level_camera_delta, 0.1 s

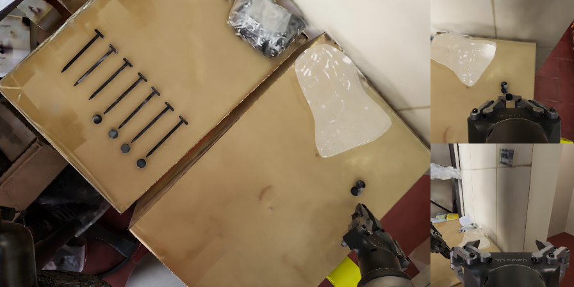R 482 524 -184, -25 25 93, 97 0 26, 102. L 311 634 -140, 27 89 35, 80 -1 -60, 14. Camera 729, 12 99 -6, 99 -12 0

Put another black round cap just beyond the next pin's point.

L501495502501500500486
